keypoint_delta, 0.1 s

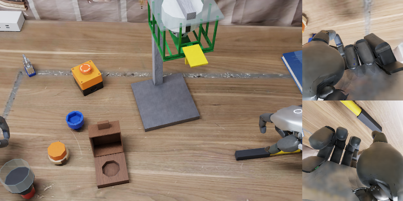R 287 797 475, -16 98 9, 4 10 -99, 40, tips -52 -134 240, -49 -185 240, -11 -127 172, 11 -127 167, 23 -134 139. L -392 803 492, 28 96 10, -30 -2 95, 0, tips -61 160 214, -64 166 216, -32 148 127, -13 150 125, 2 166 111. Camera 892, -2 80 61, 100 2 0

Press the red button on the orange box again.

R500500500500500504501501496t500500500i500500500m500500500r500500500 L519493525494503500493503499t499499500i500499500m500500500r500500500
